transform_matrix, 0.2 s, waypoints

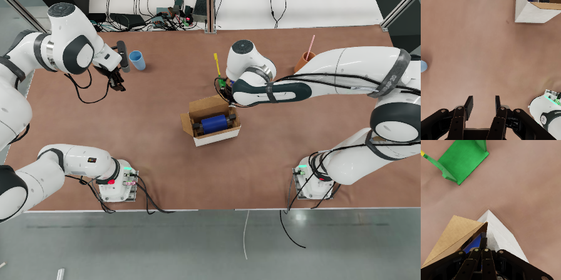R 313 -85 197, -2 2 -100, -50 -87 -1, 0. L 338 405 328, 0 0 -100, -97 -26 0, 43. Camera -151 9 1051, 30 1 -95, -1 -100 -1
right matrix: 0.866 -0.500 -0.022 0.313 -0.500 -0.866 0.020 -0.085 -0.029 -0.007 -1.000 0.197; gripper: 0.000
left matrix: 0.260 -0.966 0.002 0.338 -0.966 -0.260 -0.004 0.405 0.005 -0.001 -1.000 0.328; gripper: 0.043

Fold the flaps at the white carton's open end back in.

right matrix: 0.857 -0.515 -0.001 0.311 -0.515 -0.857 -0.003 -0.089 0.001 0.003 -1.000 0.197
left matrix: 0.261 -0.965 0.000 0.338 -0.965 -0.261 -0.004 0.405 0.004 0.001 -1.000 0.328
